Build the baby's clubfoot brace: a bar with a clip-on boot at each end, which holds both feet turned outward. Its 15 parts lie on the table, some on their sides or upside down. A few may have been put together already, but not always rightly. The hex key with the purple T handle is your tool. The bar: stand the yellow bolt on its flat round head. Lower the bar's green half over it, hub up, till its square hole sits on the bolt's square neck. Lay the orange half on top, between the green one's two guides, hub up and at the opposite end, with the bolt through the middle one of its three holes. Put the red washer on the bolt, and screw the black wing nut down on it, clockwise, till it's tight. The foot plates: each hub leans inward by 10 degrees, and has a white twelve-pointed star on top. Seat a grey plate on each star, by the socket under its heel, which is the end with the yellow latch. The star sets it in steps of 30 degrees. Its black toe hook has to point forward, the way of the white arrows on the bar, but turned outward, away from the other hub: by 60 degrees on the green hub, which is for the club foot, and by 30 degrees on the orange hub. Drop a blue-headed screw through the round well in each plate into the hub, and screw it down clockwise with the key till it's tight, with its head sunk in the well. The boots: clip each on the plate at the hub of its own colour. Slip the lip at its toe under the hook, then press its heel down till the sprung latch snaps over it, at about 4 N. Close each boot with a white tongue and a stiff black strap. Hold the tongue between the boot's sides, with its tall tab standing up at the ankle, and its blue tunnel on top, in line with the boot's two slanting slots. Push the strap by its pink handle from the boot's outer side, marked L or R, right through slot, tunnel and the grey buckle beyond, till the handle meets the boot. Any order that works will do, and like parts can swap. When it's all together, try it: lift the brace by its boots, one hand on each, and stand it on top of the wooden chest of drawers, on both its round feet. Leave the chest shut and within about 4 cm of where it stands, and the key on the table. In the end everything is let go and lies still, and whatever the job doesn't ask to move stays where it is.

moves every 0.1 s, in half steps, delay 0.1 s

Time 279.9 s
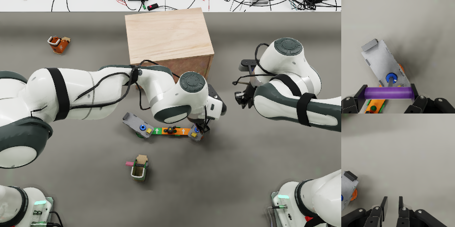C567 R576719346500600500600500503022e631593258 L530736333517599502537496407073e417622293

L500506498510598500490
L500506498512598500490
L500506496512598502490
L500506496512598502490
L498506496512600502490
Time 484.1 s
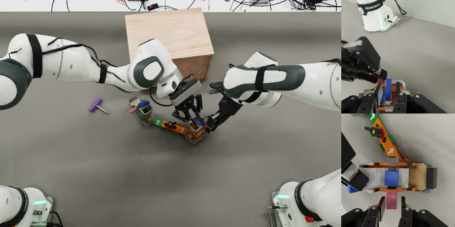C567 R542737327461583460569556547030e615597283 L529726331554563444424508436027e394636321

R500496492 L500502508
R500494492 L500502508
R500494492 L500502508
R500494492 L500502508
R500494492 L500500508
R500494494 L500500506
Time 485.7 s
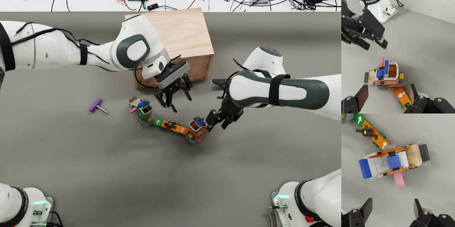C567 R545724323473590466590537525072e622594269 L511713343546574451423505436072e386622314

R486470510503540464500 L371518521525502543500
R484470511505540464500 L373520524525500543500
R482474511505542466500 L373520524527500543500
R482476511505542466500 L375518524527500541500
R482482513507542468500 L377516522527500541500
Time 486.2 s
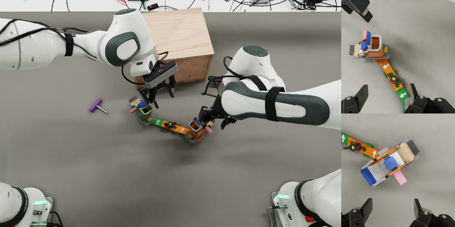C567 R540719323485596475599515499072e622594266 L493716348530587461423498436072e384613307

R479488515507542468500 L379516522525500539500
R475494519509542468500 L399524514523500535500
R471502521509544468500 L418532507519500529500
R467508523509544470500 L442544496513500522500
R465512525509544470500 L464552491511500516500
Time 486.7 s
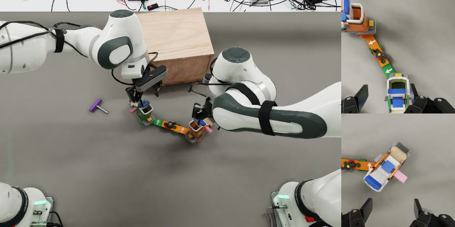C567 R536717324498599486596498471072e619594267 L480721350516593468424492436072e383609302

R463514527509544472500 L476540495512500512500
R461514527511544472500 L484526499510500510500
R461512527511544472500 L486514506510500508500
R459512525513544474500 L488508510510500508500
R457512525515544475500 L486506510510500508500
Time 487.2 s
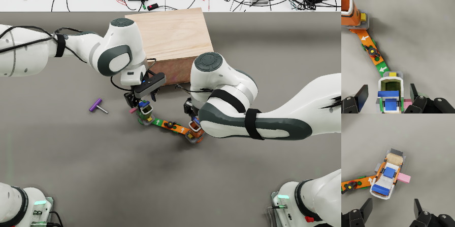C567 R530718326511599494582487444072e613596273 L479725348515594469424491436072e383609302

R457512523517542477500 L486506510510500508500
R465522519515536481500 L488504506508500506500
R473530517511528484500 L492502504506500504500
R485530517506518488500 L494498502
R493530516502510490500 L494496500
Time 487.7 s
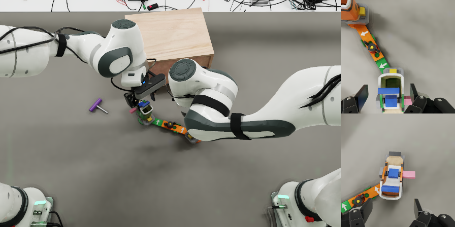C567 R525720328520598499566486426072e607598280 L477727349512595472424491435072e383609302

R499526516502504494500 L494496500
R502524514500502494500 L494496500
R502524514
R502526514
R501530516
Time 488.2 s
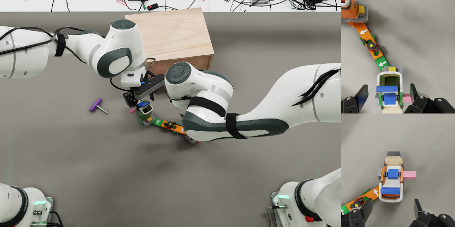C567 R526723328522597499564484425072e606599282 L476726349512596474424491435072e383608301

R501526516
R499522516
R497518516
R497514518
R497514518
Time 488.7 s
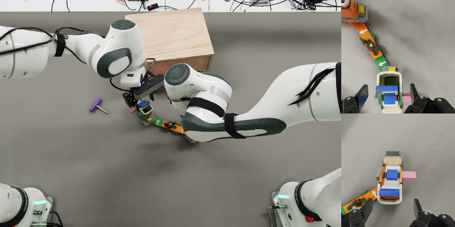C567 R526725328523597499564484425072e605600284 L476726349511596474424491435072e383608300

R498512514
R496510508
R494504504
R494500502
R496496500
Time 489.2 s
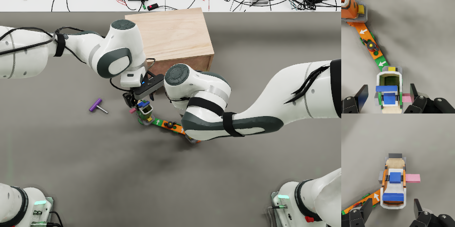C567 R526727330523597499564484425072e604600285 L476726349511596474424491435072e383608300

hold
R502496500
R504498500
R506498500
R506498498
R504498498
R504498498
R504498498
R506508498502500500500 L504510498
R508516498 L504518494
R510526496504502500500 L504526492
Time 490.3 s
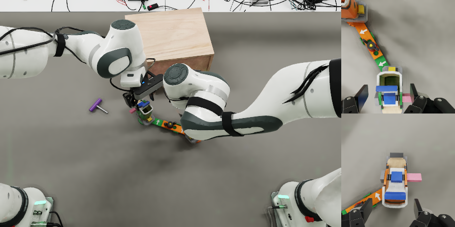C567 R526727330524597500564484424072e603601285 L476726349512596474424491435072e383608301

R508532496 L504532490500500498500
R504528496 L504526492
R502528498 L504524494
R500526500 L502520494
R500526502 L502518496
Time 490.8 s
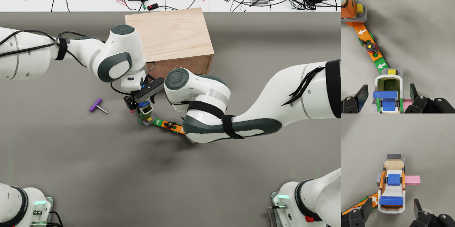C567 R527730329525597500563484424072e603601286 L477730348513595473425492435072e383609302

R500528500 L502520496
R500528500 L504522496
R500528500 L504524496
R498522498 L502520498
R496518498 L502516498
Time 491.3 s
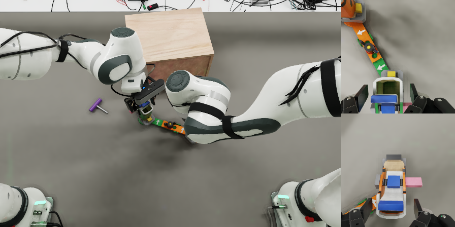C567 R528733330525597500563484424072e603601287 L478733347514595472425492435072e384610303

R496512498 L502512500
R496510500 L500508502
R496510500 L500508502
R496510500 L500508502
R498510500 L500508502
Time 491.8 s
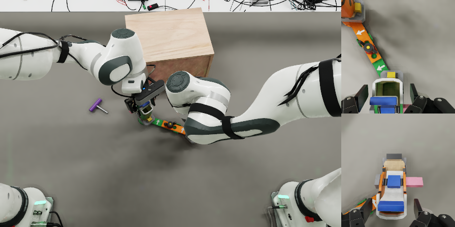C567 R528734330524597501563485424072e602602287 L477733347514595473424492435072e384610303

R498506500 L502506500
R500504500
hold
hold
hold
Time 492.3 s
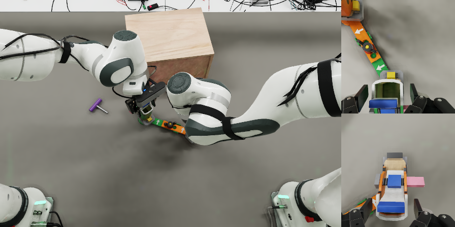C567 R528735329523597501563486424072e602602287 L478734347512596474424492435072e385610303

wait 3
R500498500500500500460 L500498502500500500460
R500498500500500500460 L500498502500500500460
R500498500500500500460 L500498502500500500460
R500498500500500500460 L500498502500500500460
R500500500500500500460 L500498500498500500460
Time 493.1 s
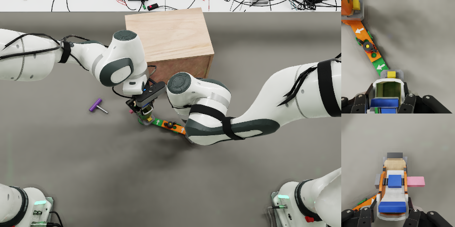C567 R528735330523597501563486424049e602602287 L478734347512596474424492435049e385610303

R500500500500500500460 L500498500500500500460
R500500500500500500460 L500498500500500500460
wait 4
R500490500 L500488500
R500480500 L500480500
R500466500 L500466498
R500452500 L498452498
R500436500 L498438498
R500424498 L498426496
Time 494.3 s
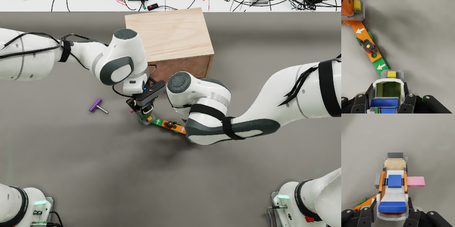C567 R528733330523597502563486423049e603601286 L478732348512596474424492435049e384610303

R500432494 L496434492
R498446492 L494446488
R498460488 L495462484
R498470488 L495470482
R500474488494498502490 L495474482
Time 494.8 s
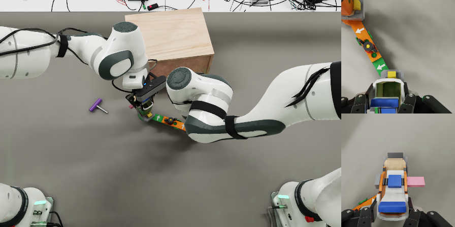C567 R528728331524597503562487423049e605600284 L478727349512596475424493436049e384609301

R500474488494498502490 L497476484
R500474492 L496480488
R500482496 L498486492
R500490498 L496494496
hold
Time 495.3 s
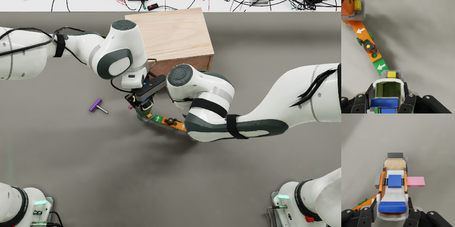C567 R528725330523597501563486424049e606599282 L478723347512596474425492434049e383607299

L498506500
R502504500 L500508504
R502504502 L502506504
R502504502 L502506506
R502504500 L502506504
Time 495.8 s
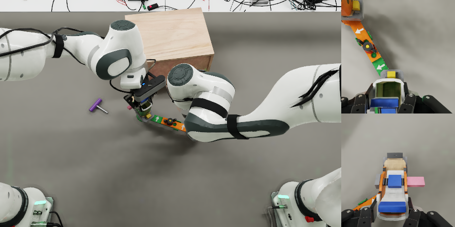C567 R528724329523597501563486424049e606599282 L477723346512596474424492435049e383606298

L504506504
R500504498 L504506504
R500504498 L504506504
R500504500 L504506504
R502476506500494498490 L502476502500494498490
R502446514500490500490 L500448500500490498490
R501418520500486500490 L498420496500484500490
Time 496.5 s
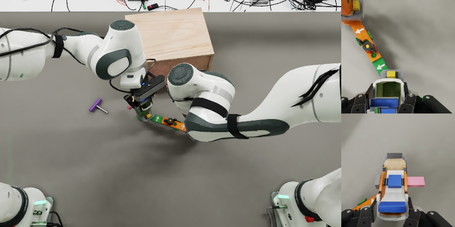C567 R528723330524597500565485425049e607599281 L478723347514595474425492434049e383605297

R501396524502484500490 L496394494500482500490
R501388528504484502490 L492380490500480504490
R499386528504484502490 L490378486502480504490
R499390532504482504490 L492380488502478506490
R499394536502482502490 L492386490502478504490
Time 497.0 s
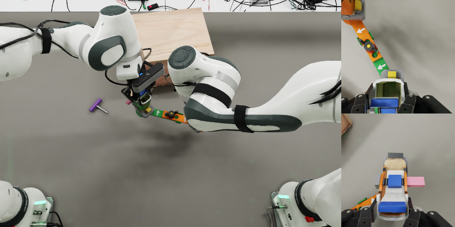C567 R529706334524597503572484432049e610597277 L477706347518595475432493427049e381601289

R496398544502480502490 L492390496500476504490
R496400550502480502490 L492392502500476504490
R494402558502478504490 L492394508500474504490
R496402562502478502490 L494394510500474504490
R496404568502478502490 L495398516500474502490
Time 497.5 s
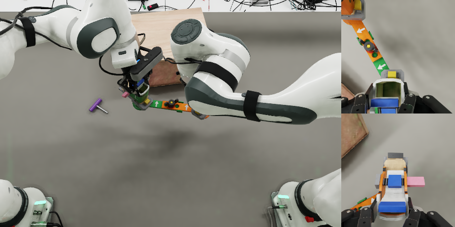C567 R529689342523597505580484443049e612596275 L477689348520595478442493419049e380597280

R496408570502480502490 L495402520500474502490
R493422578504482502490 L495416530500476502490
R491434586504482500490 L495428538498478502490
R489454596504484498490 L492446552498480502490
R484468604504488498490 L492462564498482504490
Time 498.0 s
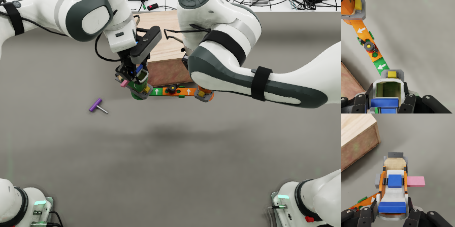C567 R530676353520598508587486452049e612596278 L477676353523595481452494413049e380597279

R486486612504490498490 L493478578498486504490
R488498618504492498490 L495490590498488504490
R490504620504494496490 L499496596496490504490
R492506622504494496490 L501500598496490504490
R494506622504494494490 L503498598498490504490
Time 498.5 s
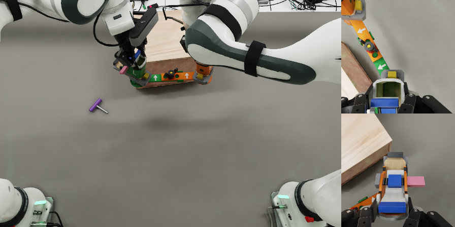C567 R529674370518598509590487458049e608600287 L475674366525595482457494410049e379600288

R496504620504494494490 L505498596498490506490
R494504620504494496490 L505496596498490506490
R494504620504494496490 L503496594500490506490
R494504620504494496490 L503496596500490506490
R494504620504494494490 L503498596500490506490
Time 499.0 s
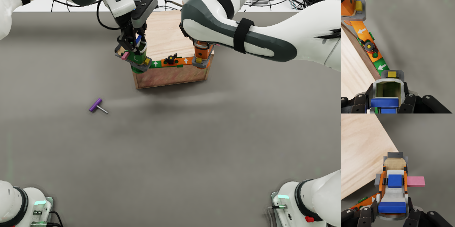C567 R528675387518598509591487461049e603606299 L475675382526595482461493408049e380608301

R494506612504494494490 L503500588500490506490
R494508604506496494490 L503502580500492506490
R495508578506496494490 L504502560500494506490
R494510566506498494490 L502504548500494508490
R496510558506498494490 L503506540500494508490
